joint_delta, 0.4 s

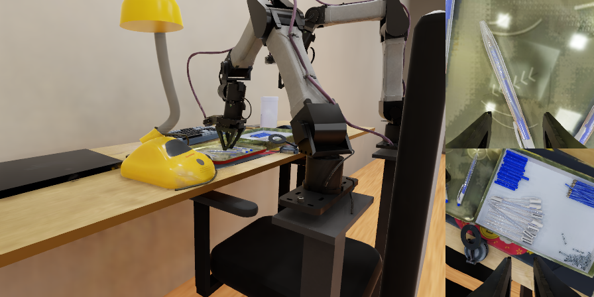R joints 25 95 91 -63 -3 0, 349 -143 218, 35 21 -91, 43 -90 -4, 17. L joints -30 128 97 -57 -7 -47, 386 112 25, 10 9 -99, 29 -95 -6, 42. Camera -182 794 198, 64 -74 -20, -76 -66 0

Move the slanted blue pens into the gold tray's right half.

R495512492499518500501 L498502482532467288501
